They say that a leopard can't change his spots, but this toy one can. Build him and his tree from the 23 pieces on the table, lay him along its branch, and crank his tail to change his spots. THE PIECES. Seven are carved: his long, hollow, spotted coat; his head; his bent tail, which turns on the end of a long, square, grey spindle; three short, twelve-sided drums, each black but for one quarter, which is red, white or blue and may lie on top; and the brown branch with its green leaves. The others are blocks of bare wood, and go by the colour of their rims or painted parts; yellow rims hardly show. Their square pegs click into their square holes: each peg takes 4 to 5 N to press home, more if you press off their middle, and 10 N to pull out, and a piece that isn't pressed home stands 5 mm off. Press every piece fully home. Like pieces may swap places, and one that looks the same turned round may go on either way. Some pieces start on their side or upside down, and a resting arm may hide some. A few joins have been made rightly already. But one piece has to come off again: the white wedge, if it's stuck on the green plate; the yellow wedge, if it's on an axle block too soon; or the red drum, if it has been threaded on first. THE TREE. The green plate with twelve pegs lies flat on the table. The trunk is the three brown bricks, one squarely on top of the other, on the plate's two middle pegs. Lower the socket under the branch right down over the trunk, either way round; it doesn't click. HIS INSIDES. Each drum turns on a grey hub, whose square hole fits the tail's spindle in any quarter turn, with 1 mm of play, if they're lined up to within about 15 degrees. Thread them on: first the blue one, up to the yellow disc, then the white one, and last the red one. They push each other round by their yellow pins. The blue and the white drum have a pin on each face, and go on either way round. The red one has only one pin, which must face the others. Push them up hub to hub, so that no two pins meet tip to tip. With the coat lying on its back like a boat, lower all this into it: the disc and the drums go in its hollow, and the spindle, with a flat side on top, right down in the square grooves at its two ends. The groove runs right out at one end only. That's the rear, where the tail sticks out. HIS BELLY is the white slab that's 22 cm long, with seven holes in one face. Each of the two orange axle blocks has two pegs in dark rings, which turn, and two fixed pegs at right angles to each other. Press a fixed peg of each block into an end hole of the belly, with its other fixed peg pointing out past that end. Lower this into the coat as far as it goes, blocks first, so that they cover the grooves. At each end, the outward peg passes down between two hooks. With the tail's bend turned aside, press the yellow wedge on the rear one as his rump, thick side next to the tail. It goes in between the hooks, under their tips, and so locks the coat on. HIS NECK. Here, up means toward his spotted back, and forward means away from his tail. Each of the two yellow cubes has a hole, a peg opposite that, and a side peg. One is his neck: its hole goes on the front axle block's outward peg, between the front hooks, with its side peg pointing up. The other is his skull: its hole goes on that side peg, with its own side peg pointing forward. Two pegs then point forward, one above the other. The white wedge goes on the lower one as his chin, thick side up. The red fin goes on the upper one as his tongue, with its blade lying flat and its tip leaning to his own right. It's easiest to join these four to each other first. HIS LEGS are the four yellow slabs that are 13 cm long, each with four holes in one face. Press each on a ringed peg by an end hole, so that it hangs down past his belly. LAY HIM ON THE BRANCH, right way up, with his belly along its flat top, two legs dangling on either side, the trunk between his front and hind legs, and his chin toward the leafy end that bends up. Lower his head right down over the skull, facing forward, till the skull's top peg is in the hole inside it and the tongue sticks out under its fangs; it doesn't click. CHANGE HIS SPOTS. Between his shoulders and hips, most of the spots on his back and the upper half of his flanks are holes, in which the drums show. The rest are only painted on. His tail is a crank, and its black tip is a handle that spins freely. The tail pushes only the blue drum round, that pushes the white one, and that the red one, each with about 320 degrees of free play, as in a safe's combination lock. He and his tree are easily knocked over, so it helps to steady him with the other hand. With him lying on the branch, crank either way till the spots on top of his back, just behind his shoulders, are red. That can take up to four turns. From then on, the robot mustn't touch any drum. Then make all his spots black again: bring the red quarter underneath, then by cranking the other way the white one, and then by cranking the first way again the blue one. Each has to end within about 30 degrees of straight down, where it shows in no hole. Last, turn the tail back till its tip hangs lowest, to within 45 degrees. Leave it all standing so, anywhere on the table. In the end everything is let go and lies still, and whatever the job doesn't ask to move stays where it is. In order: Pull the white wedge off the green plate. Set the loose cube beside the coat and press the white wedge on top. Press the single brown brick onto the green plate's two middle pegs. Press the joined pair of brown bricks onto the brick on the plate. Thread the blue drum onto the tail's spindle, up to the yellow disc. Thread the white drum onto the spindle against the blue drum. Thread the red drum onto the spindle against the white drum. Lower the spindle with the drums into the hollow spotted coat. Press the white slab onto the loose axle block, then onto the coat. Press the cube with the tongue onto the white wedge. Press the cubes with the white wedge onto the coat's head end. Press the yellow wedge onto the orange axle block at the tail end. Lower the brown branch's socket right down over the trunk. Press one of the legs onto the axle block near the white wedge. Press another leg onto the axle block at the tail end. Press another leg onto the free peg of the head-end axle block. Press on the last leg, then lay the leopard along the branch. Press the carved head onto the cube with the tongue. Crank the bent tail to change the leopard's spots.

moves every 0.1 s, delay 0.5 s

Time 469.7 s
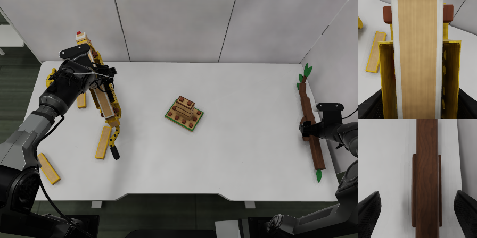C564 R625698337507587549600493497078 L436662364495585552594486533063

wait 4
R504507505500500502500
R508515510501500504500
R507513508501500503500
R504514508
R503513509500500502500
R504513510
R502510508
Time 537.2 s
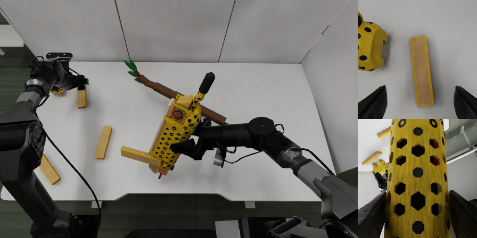C564 R498656309410542513469460413063 L403692376493594533599504511069

R498498496 L494512500497498499500
R498499497 L493513500497498499500
R498499497 L493512501
R499499498 L493509500
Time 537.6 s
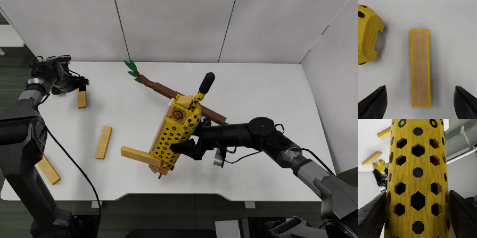C564 R498656309410542513469460413063 L402697376496596529599499517069

R499500498 L494506499
R499500498 L494503498
R499500498 L494503498
R499500498 L493503497
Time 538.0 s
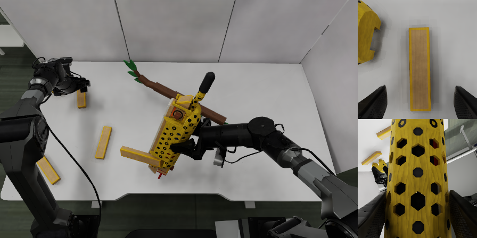C564 R498656309410542512470460413063 L402700377496596528598498518069

R499500498 L493503497
L493503497
L494503497
L494503497
L495503497
L495503497
L495503497
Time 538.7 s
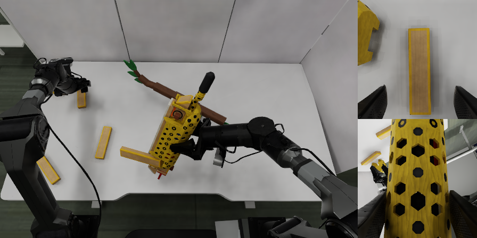C564 R497656309410542512470460413063 L402702377497596528598498518069

L495503497
L495503497
L496503497
L497502497
L498501497
L499501498
L499501498
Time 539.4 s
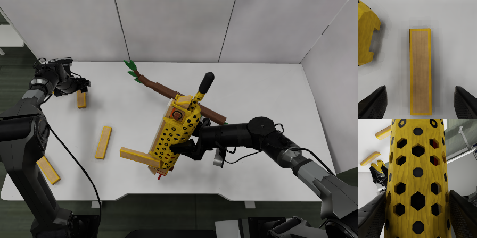C564 R497656308410542511470460413063 L402702377496596528598498519069

L500501498
L500501498
L500501498
L500501498
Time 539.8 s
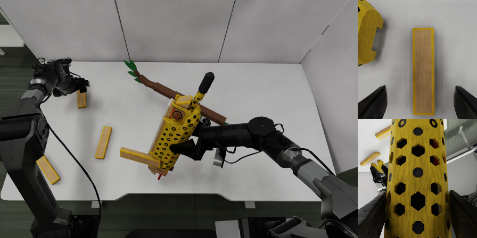C564 R497656308410542511470460413063 L401702377496596527598498519069

L500501498
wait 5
L499509506502501499500
L499517512503501499500
L499515511503501499500
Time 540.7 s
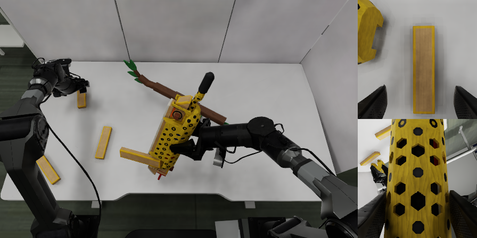C564 R497656308410542511470460413063 L401702377497596526598498520069

L499514511503500500495
L499512511503500500495
L499512512503500500500
L499509509
L499508508502500500495
L499506507502500500495
